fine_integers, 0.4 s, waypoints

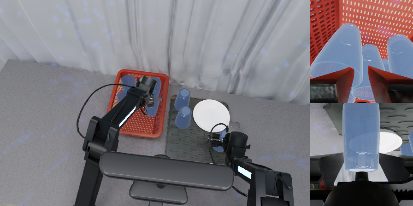R 400 -278 108, 72 -5 -69, 7 100 0, 62. L 533 104 116, 44 2 -90, -15 99 -5, 23. Camera 2 22 1048, 49 3 -87, 10 -100 2
39990,-27766,10778,824,23322,-399,6183,53288,10382,11565,-2114,26782,-149,2304

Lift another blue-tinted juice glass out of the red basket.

39940,-27709,10701,845,23328,-285,8288,53316,10372,11564,-2112,26776,-160,0
